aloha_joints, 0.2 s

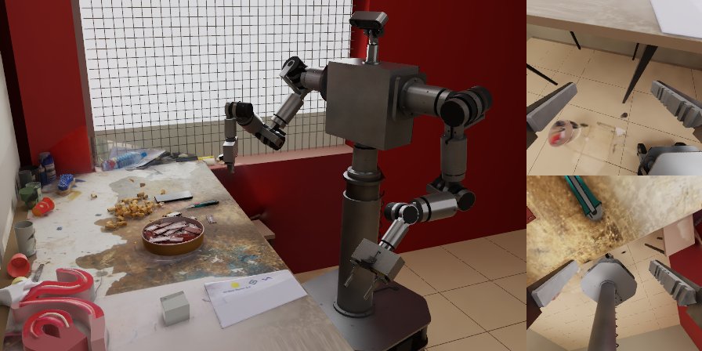R joints 133 -84 65 86 25 -123 -109, 396 -429 129, 0 0 -100, -67 -74 0, 78. L joints -79 -90 107 -99 21 42 -25, 503 427 21, 75 -1 -66, -1 -100 0, 78. Torso joints 56. Base. Camera 1526 1310 874, -56 -75 -34, -80 60 0
[-1.372, -1.572, 1.864, -1.721, 0.375, 0.728, -0.430, 1.00, 2.322, -1.464, 1.142, 1.509, 0.434, -2.148, -1.901, 0.99, 0.056, 0.000, 0.000, 0.000]

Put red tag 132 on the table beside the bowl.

[-1.372, -1.572, 1.864, -1.721, 0.375, 0.728, -0.430, 1.00, 2.321, -1.464, 1.142, 1.509, 0.434, -2.148, -1.901, 0.99, 0.056, 0.010, -0.002, 0.015]
